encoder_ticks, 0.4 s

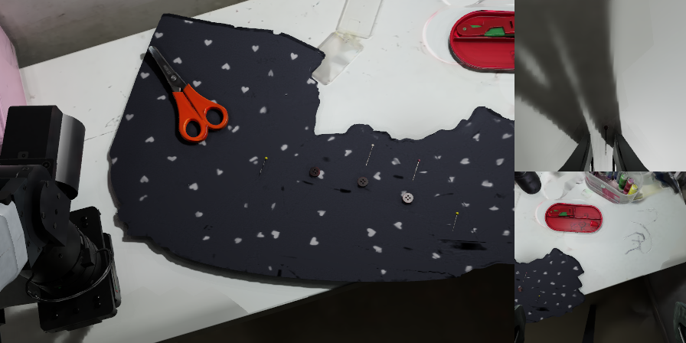R joints -12 77 99 -84 -6 -12, 279 -271 312, 47 1 -88, 3 -100 0, 98. L joints 1 72 30 -49 0 -105, 157 231 13, -1 0 -100, 96 27 -1, 16. Camera -1 3 708, 38 10 -92, 3 -100 -9
1911,2930,3170,1098,1974,1907,98,2059,2863,2386,1495,2050,856,16

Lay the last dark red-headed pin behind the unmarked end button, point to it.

1911,2930,3170,1098,1974,1907,98,2054,2872,2385,1503,2049,857,7
